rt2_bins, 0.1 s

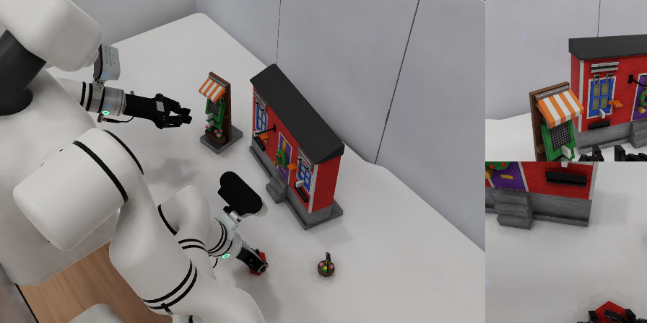R 292 -148 37, 50 1 -86, 3 -100 0, 33. L 348 176 152, 82 -40 -41, -44 -90 0, 20. Camera -104 -627 989, 41 54 -73, 80 -60 0

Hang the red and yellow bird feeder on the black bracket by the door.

0 128 128 128 128 128 128 142 128 128 128 128 128 128 173
